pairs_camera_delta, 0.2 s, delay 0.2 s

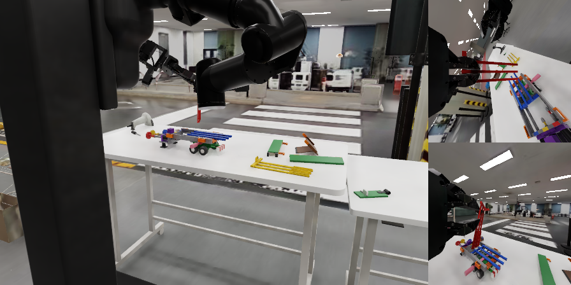R -24 -219 1163, -5 -20 98, 4 98 20, 26. L -72 -257 1297, 86 51 5, -12 11 99, 10. Camera 412, 0 -96 -27

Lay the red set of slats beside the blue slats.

R: position x=+1 y=-1 z=+0 rotation rx=+0.1 ry=+0.2 rz=+0.1 grip=+1 | L: position x=-17 y=-3 z=+8 rotation rx=-19.8 ry=-20.8 rz=+2.0 grip=-10
